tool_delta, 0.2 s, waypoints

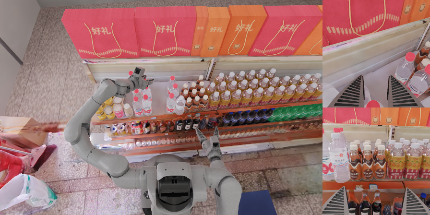R 285 1156 502, -4 34 94, 100 -1 4, 119. L -89 1005 794, 37 64 67, 88 0 -48, 52. Camera 1267, -1 87 50, 100 1 0

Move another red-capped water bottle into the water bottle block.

R500500500500500500501 L495535493498500501502
